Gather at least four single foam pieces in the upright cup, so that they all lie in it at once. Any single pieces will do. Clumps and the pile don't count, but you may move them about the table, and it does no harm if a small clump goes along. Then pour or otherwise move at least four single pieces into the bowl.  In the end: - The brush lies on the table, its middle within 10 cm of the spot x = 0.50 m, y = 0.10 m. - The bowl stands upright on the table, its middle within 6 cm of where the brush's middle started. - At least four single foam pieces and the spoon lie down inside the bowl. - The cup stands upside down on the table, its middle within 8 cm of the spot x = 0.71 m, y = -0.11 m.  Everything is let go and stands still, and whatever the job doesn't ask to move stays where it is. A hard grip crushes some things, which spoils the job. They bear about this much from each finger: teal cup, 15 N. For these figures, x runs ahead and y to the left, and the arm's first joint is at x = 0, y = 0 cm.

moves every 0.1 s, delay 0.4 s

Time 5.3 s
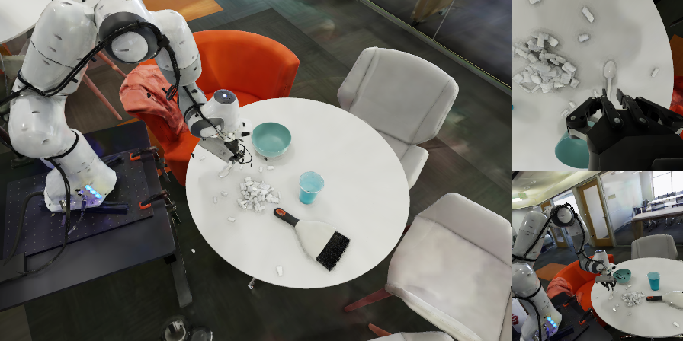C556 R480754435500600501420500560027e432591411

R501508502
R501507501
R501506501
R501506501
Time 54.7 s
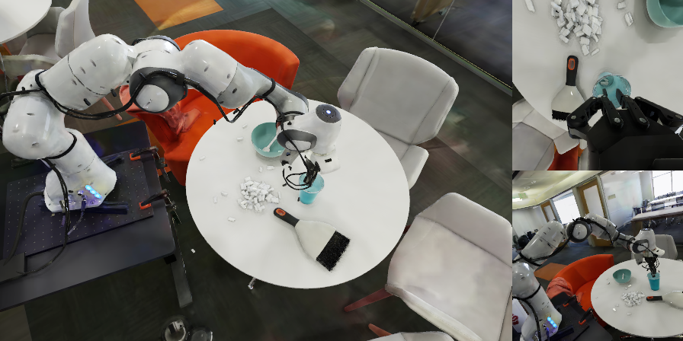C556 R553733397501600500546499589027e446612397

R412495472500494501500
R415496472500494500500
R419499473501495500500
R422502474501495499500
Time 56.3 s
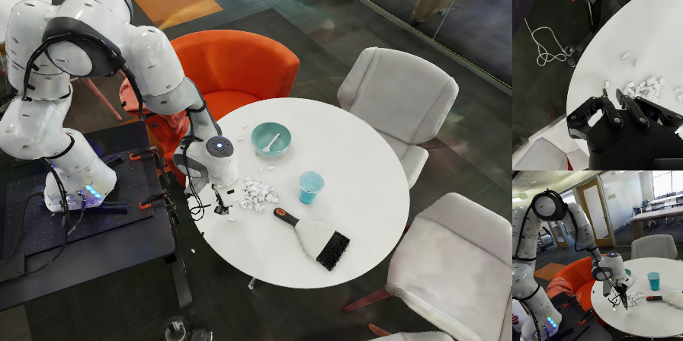C556 R480743374499600499538501593027e428580386

R514504497501498498500
R513505496
R512505496
R512505496
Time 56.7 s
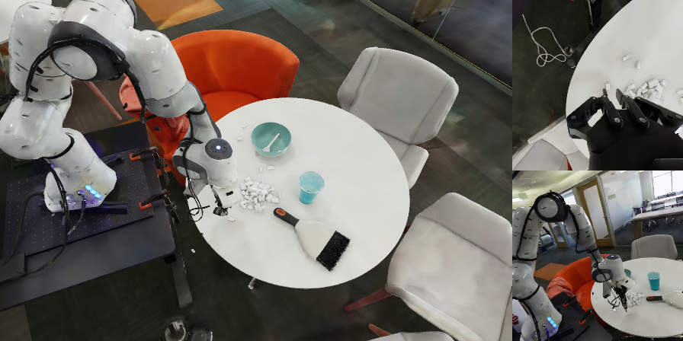C556 R479745374499600499538501593027e429581386

R512505496
R512505497
R511504497
R508504498
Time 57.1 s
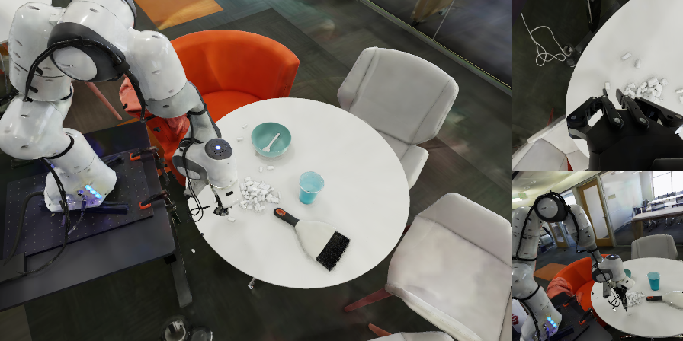C556 R480745374499600499538501593027e429581385

R506503499
R505502499
R505502499
R505501499
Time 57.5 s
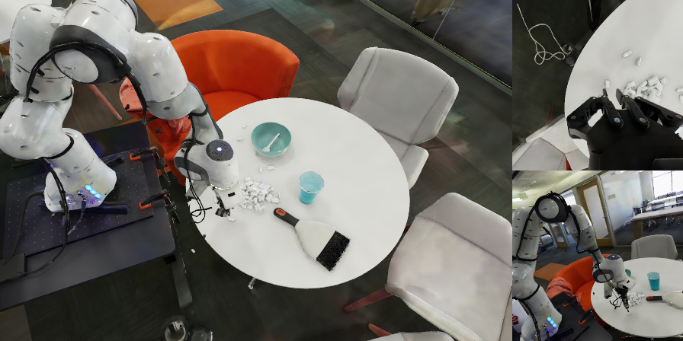C556 R481745374500600500537500593027e430582385

R504501499
R504501499
R504502499
R504501499
R504501500
R504501500
R504501500
R504501499
R504501499
R504501499
R503502499
R503502499
R502507500500499501508
R502513500500498500508
R502524501500497500506
R502530501500496500500
R502531500500497500500
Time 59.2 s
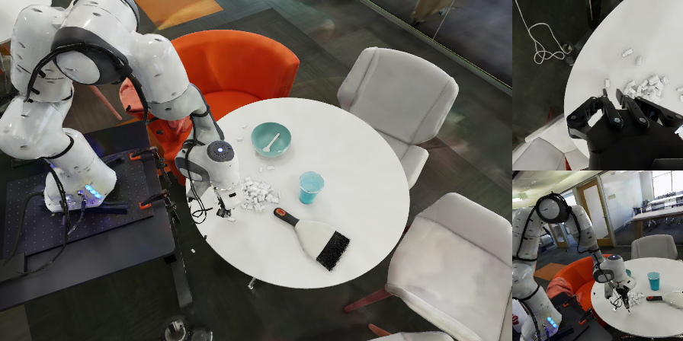C556 R482746374500600500537500593028e430583384

R504530499
R505526498
R505521498
R505517499
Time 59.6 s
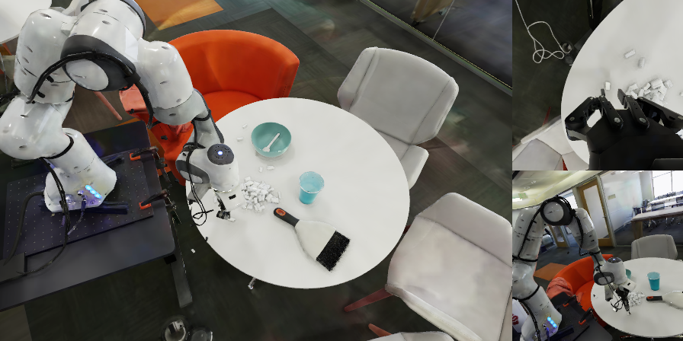C556 R481752374500600500534500594035e434587384

R505514499
R505512499
R505510499
R504509499
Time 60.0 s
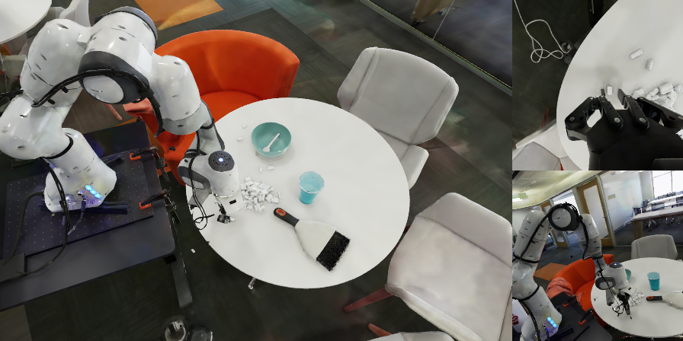C556 R481758374500600500534500594035e437592383

R504508499
R503507499
R503506499
R503505499
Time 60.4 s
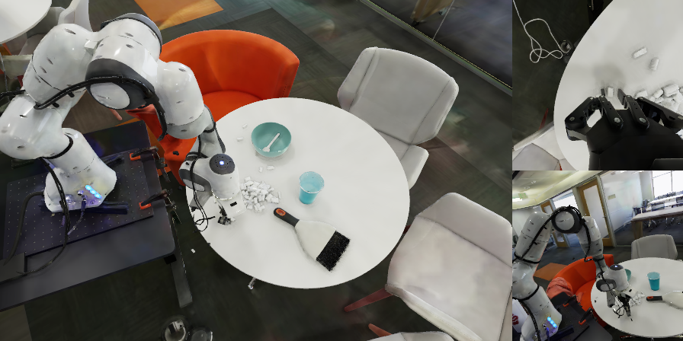C556 R481761374500600500534500594035e439595382

R503503499
R504502499
R504502499
R503501499
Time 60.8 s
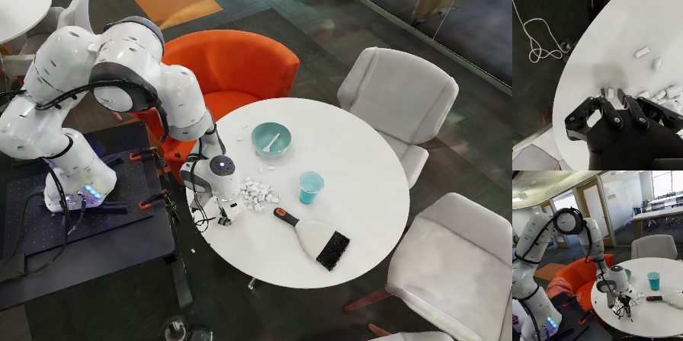C556 R481763374500600500534500594035e440597382

R503501499
R502501499
R502501499
R502501499
R502501499
R502501499
R502501499
R502501500
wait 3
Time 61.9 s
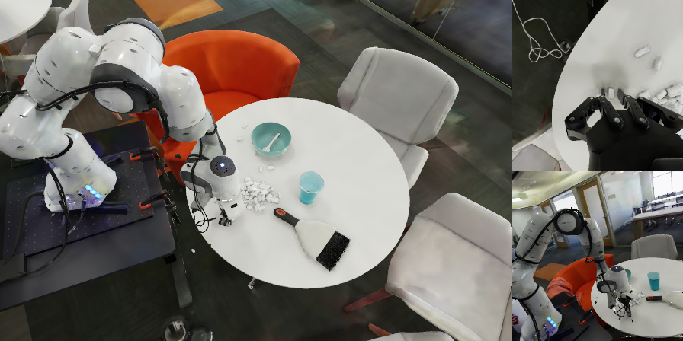C556 R482763374500600500534500594035e440597382

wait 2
R500500500500499501465
R500500500500499501465
R499500500500499501469
R499500500500500501478
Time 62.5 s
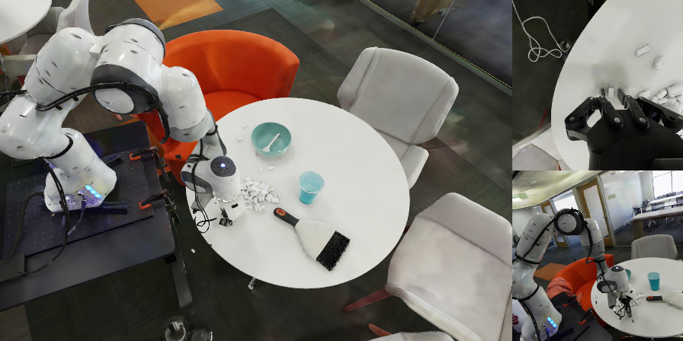C556 R482763374500600500533500594035e440597382

R498501499500500501488
R498501499500500501489
R498501499500500501489
R498501499500500501489
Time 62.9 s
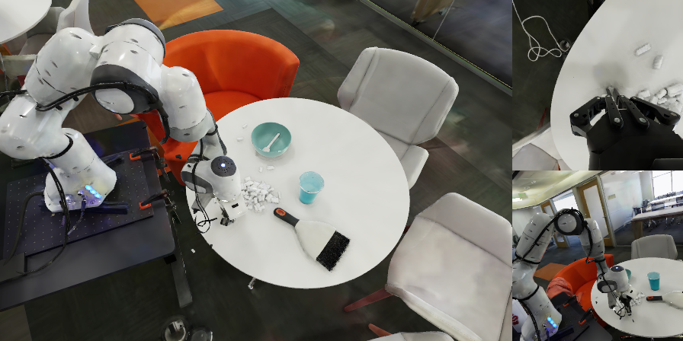C556 R483763374501600500533500594011e440597382

R498501499
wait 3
R499494500
R500487500
R507469503
R515451505
R528435510
R536426514
R544428520
R548434522
R552444523
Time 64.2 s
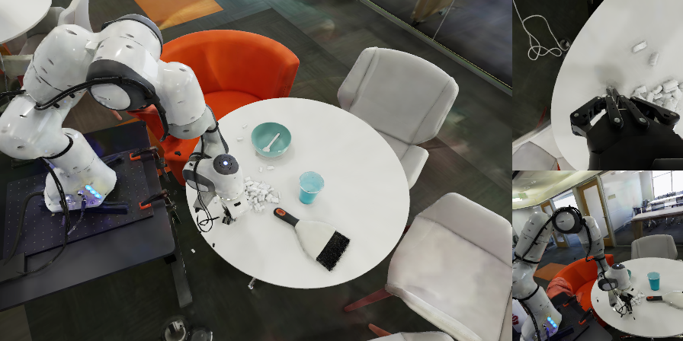C556 R487757374500600500531500595011e438593384

R556453523
R560461523
R564467524
R568475524
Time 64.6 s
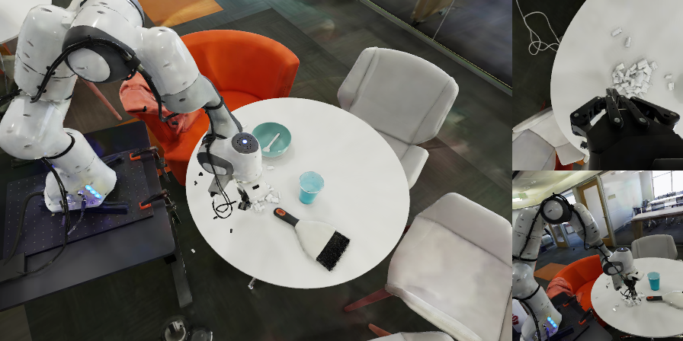C556 R501740379501600500531499595011e432584388

R572483525
R573493525
R574499526
R569508524
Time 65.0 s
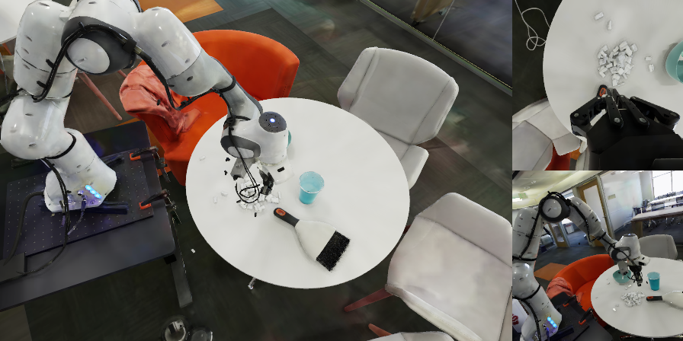C556 R518727386501600501531499595011e431584392

R564513523
R552518520
R542521518
R529518515
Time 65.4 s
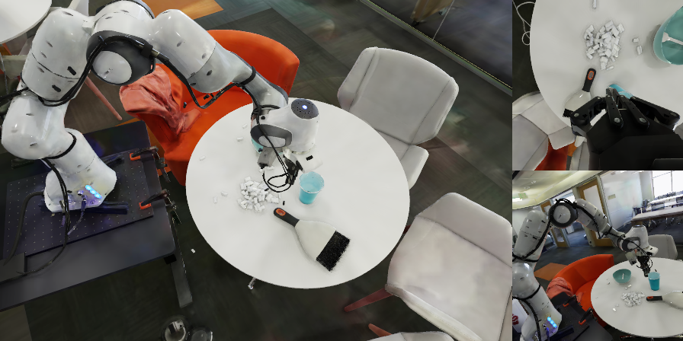C556 R538723392501600501531499595011e437593394

R520514512
R512507510
R508500508
R505496507
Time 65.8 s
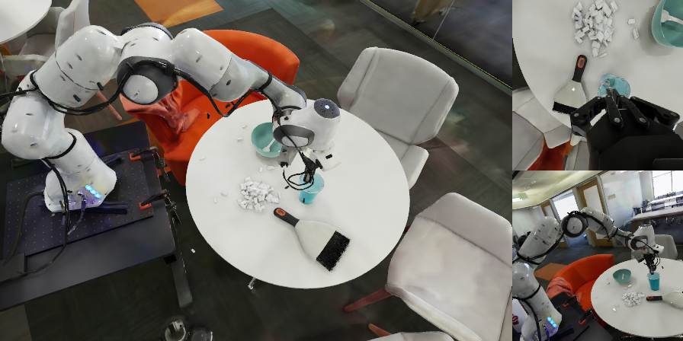C556 R551728395500600501531499595011e445607395

R503494507
R502495507
R501495507
R500496508
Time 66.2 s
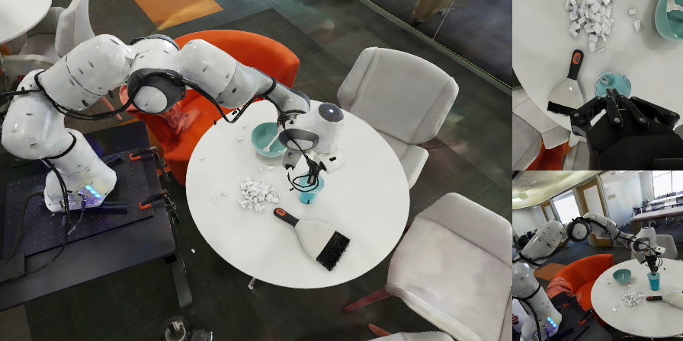C556 R555732396500600500531500595011e447613396

R500496508
R500496508
R500496508
R500496508
R500497508
R500498506
R500499503
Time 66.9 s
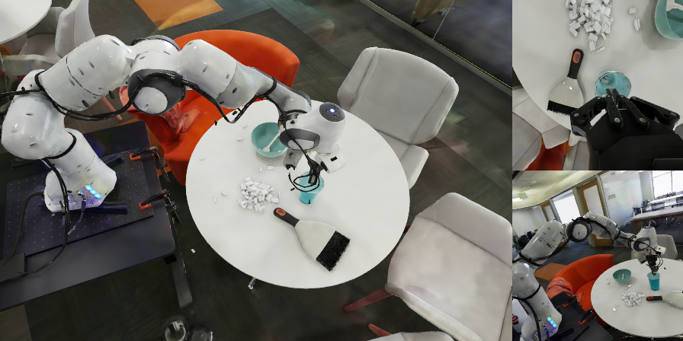C556 R555731396500600500532500595011e447613396

hold
hold
hold
hold
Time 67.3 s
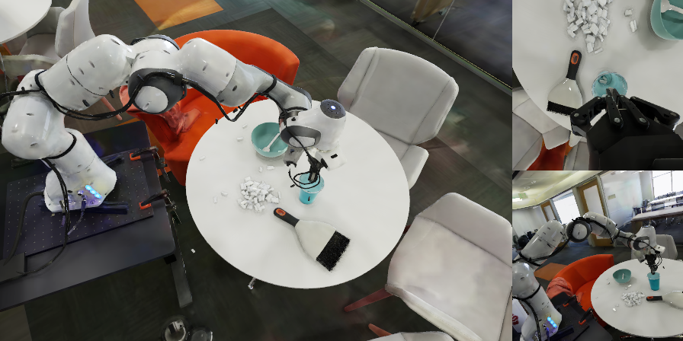C556 R555730398500600500533500595011e447613396

hold
hold
hold
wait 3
R500505500
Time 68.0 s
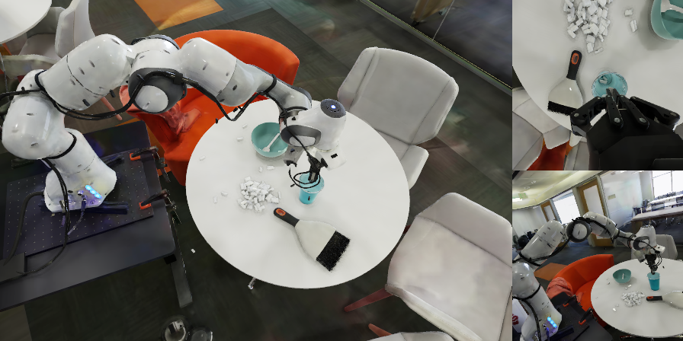C556 R555730398500600500533501594011e447614396

R500511500
R500517500
R501521500
R502520500
R504517500
R506514500
R507512500501500497490
R507511500501500497490
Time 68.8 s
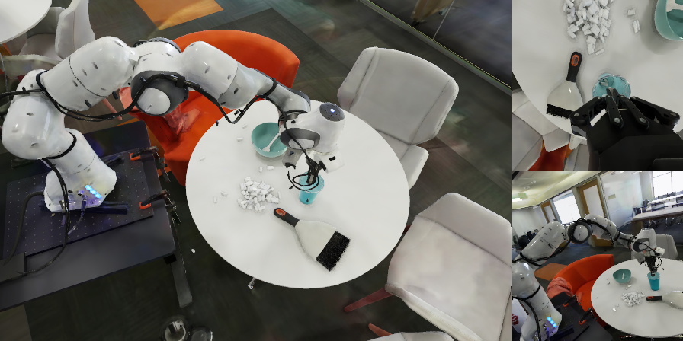C556 R554735398498600499533501595011e448616397

R507509500501500497490
R507509500501500497490
R507509500501500496490
R507507499501501496490
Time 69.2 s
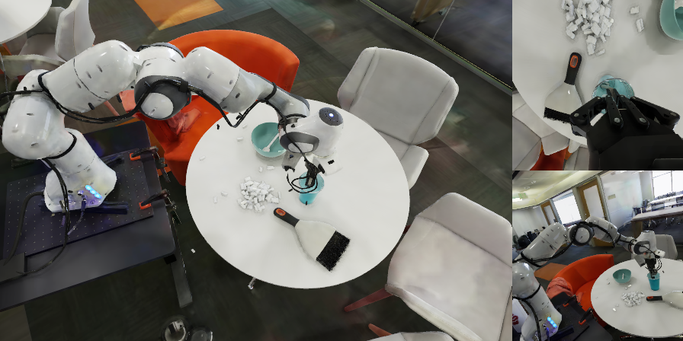C556 R553739398497600499532502595011e448619397

R507505499502501497490
R506502500502500497490
R506501500502500497490
R506501500502500497490
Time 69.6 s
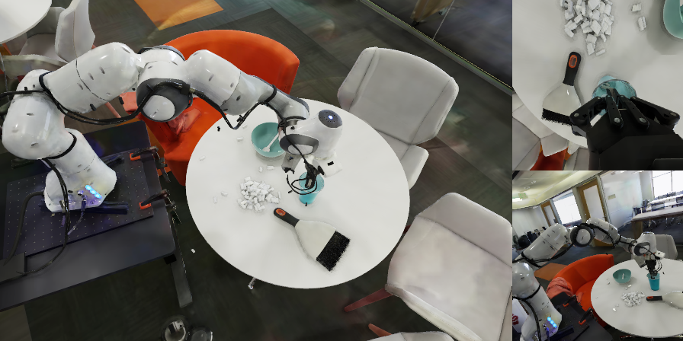C556 R554741398497600499532502595011e449621397

R505501501502500497490
R505501501502500497490
R505501501502500497490
R505501501502500497490
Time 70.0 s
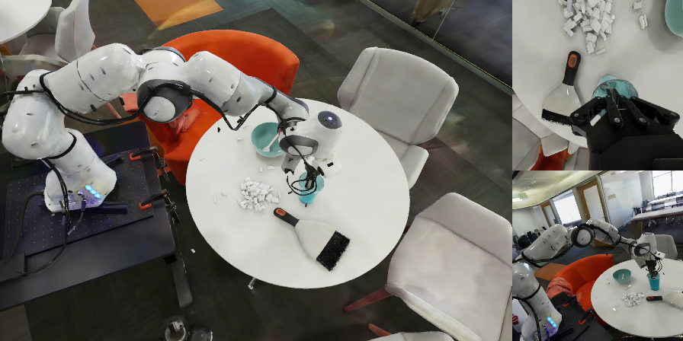C556 R554742398497600499532502595011e449621397

R505501501502500497490
R504501501
R501501501
R500501502
R499501503
R499500503
R499500504
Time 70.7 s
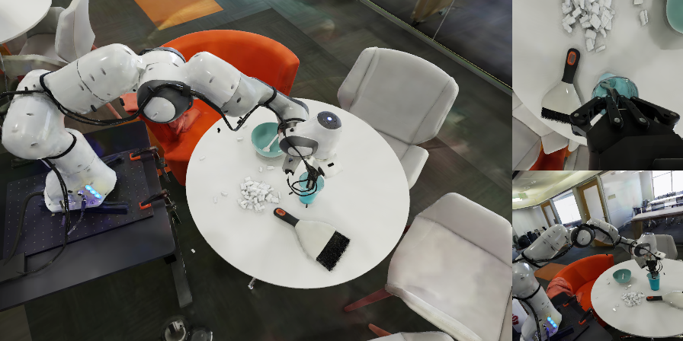C556 R555742397500600499533501594011e449622397

R499500503
R499500503
R499500503
R499500503
R499500503
R498500502
R498500501
hold
R498500501
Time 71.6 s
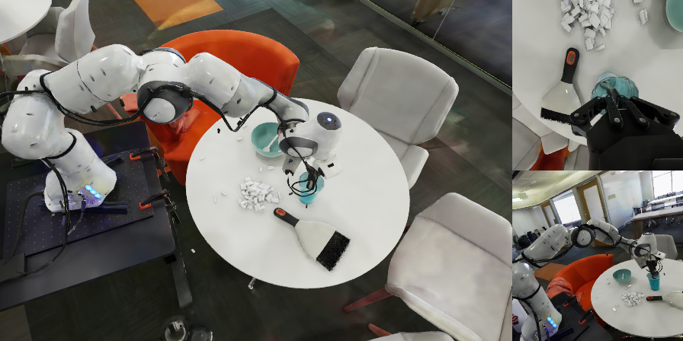C556 R556742397500600499533501594011e449622396

R498500501500499500514
R498500501500500500512
R498500500500500500512
R498500500
R498500500
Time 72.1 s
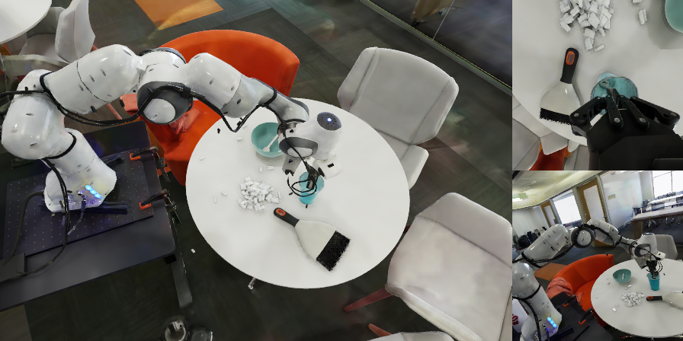C556 R556742398500600500533500594011e449622396

R498500500
R498500500
R498500500
R498500500
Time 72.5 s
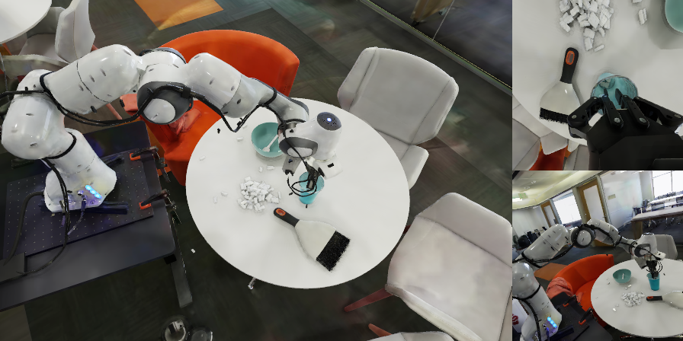C556 R556742398500600500533500594023e449622396

R498499501
R498499501
R499491501
R499484501
R490467505500498501500
R480453509500496501500
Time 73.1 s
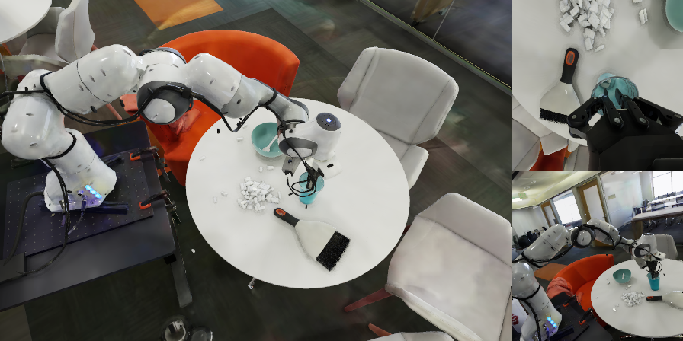C556 R556743398500600500533500594023e449621396

R458451517500492501500
R438454524500488502500
R421463529500485502500
R412471530499483502500
R408477529499482501500
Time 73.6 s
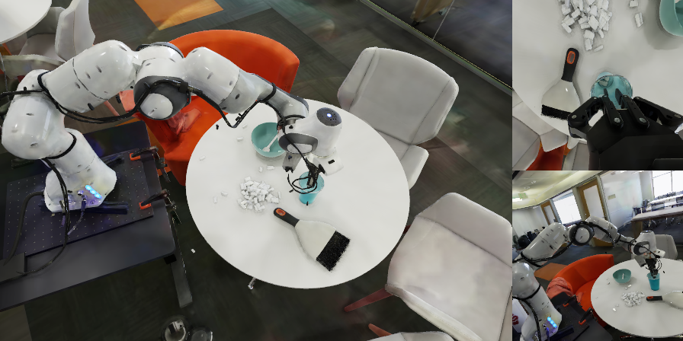C556 R555737399501600500531499595023e447616397

R407480527498482501500
R409483525498482501500
R411484524498482500500
R414486524498481500500
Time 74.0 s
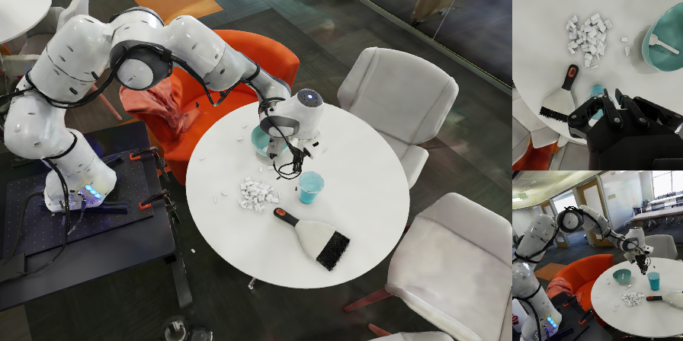C556 R539728409501600502518498598023e439598400

R417487524498481499500
R419490524499482499500
R421492524499482499500
R423495524499482499500
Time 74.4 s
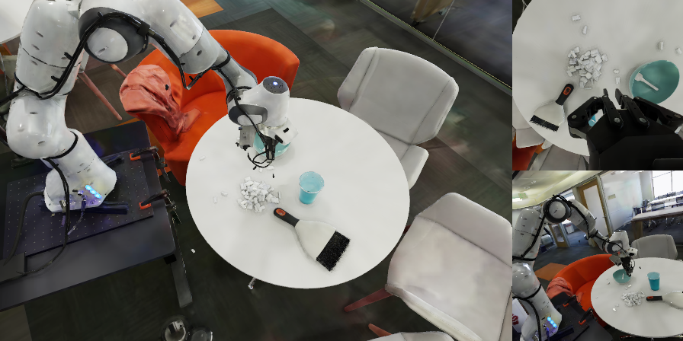C556 R511726420499600501499499600023e428582403

R425497524499482499500
R428502525499482498500
R429505525499482498500
R434511524499483498500
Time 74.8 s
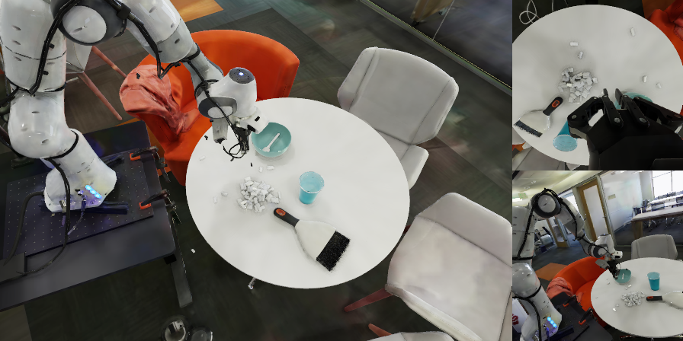C556 R491727429499600501483499599023e419575404

R438516524499484499500
R450522520500488499500
R460528518500491499500
R477532512500495499500
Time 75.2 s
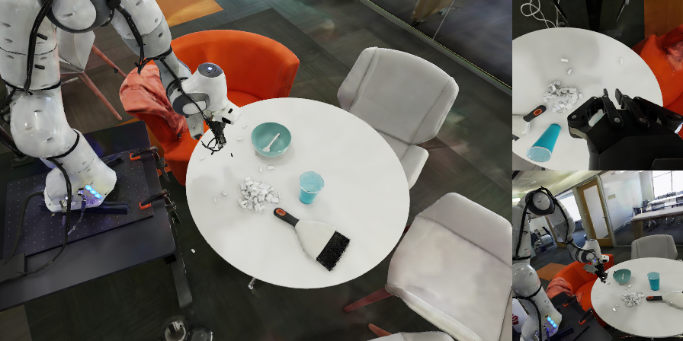C556 R468730437499600500465499594023e413571408

R489536508
R500530505
R506525503
R511516503
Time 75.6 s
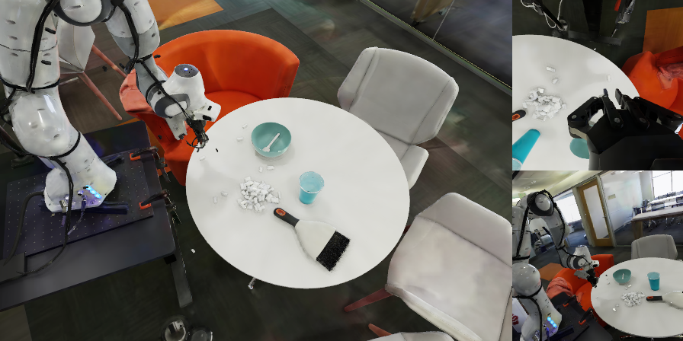C556 R451736443499600500452499588023e411572413

R512509504
R512505504
R511503504
R511503504
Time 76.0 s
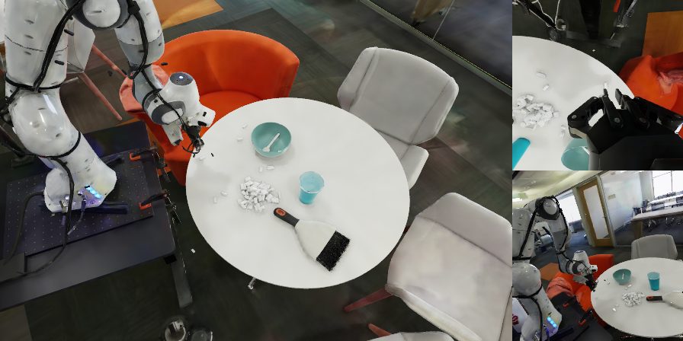C556 R446744444499600501451499587023e416577418

R510503504
R510503504
R510503504
R510503504
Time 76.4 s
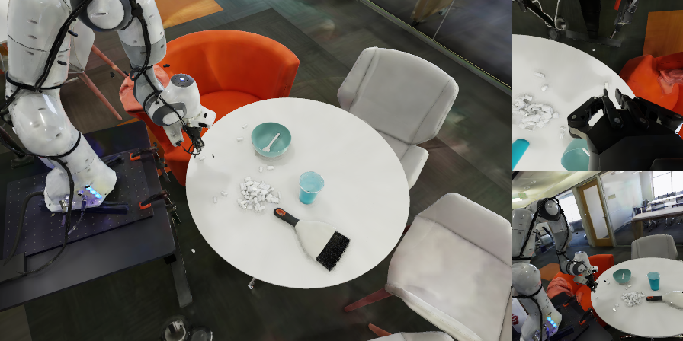C556 R447745444499600501451499587023e417578419

R510503504
R508503503
R505503502
R502502500
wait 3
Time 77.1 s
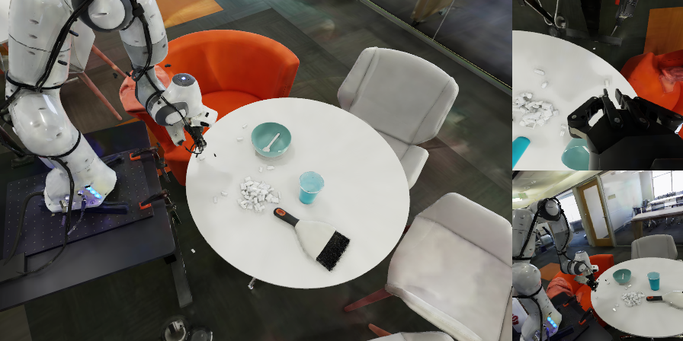C556 R449745445500600501451499587023e417579419

hold
R500506500499499500512
R500511500499498500512
R499523501500498500509
R499530502500497500500
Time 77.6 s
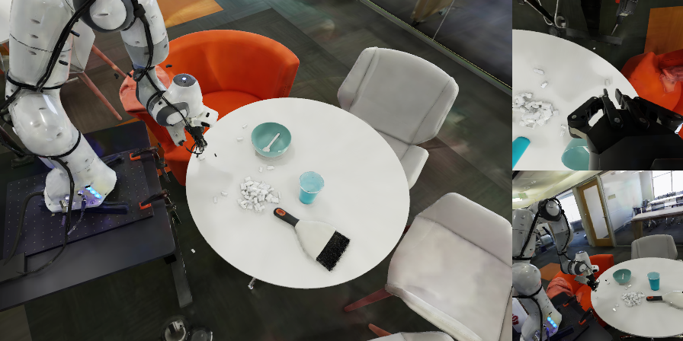C556 R449746445500600501451500587023e418580420

R500531502
R502530502
R503526502
R503521502
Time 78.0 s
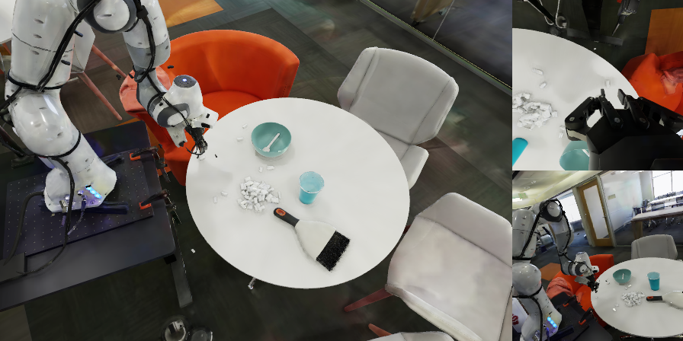C556 R449749445500600500450500587035e419582421

R503517501
R503514501
R502512501
R502509501
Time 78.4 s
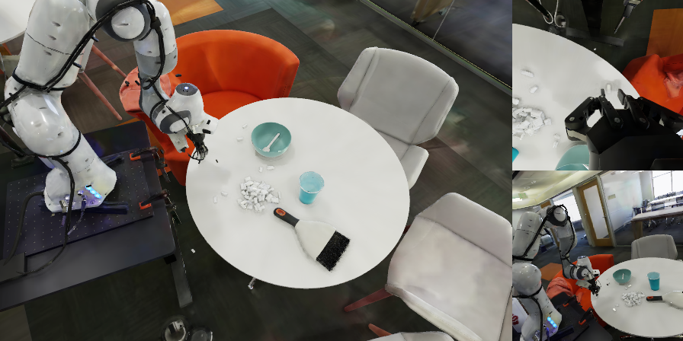C556 R448757445499600499449500586035e423589425

R502508501
R502506501
R502506501
R502505501
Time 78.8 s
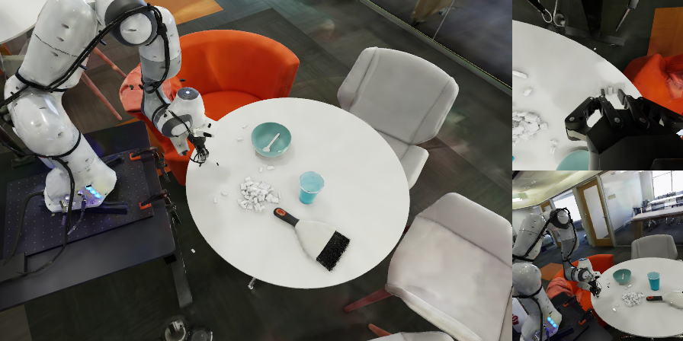C556 R448761445499600499449500586035e425593427

R501504501
R501502501
hold
hold
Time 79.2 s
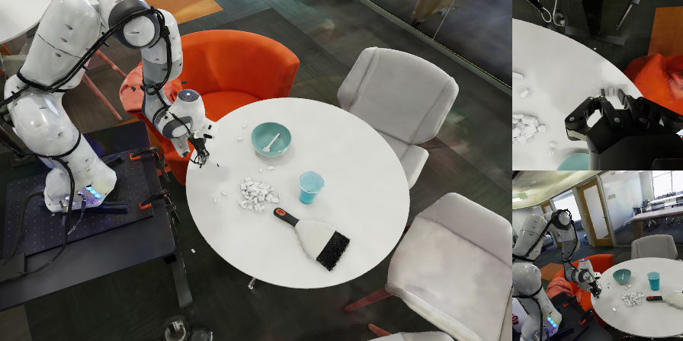C556 R449763445499600499449500586035e426594427

hold
hold
hold
hold
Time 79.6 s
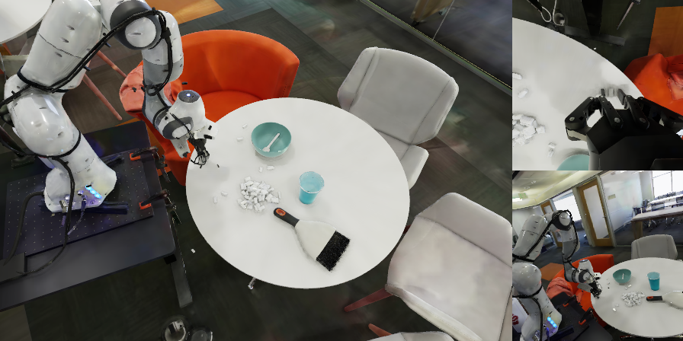C556 R449763445499600499449500586035e427595428

hold
hold
hold
R500500499500499500465
R500500499500499500465
